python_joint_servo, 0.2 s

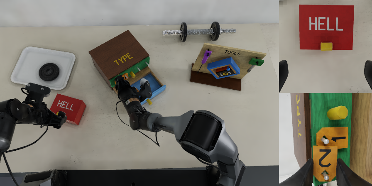R joints 59 118 -59 54 -41 58, 366 60 101, 84 35 -41, -36 -21 -91, 29. L joints 8 66 -40 -9 55 30, 219 303 156, 25 -8 -97, -30 -95 0, 104. Camera -1 -4 865, 38 -2 -92, -3 -100 1
right.servo_j([1.029, 2.067, -1.025, 0.941, -0.719, 1.011])
right.gripper.move(0.029)
left.servo_j([0.144, 1.144, -0.706, -0.161, 0.964, 0.525])
left.gripper.move(0.104)

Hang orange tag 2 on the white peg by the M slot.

right.servo_j([1.026, 2.074, -1.034, 0.939, -0.718, 1.001])
right.gripper.move(0.021)
left.gripper.move(0.105)
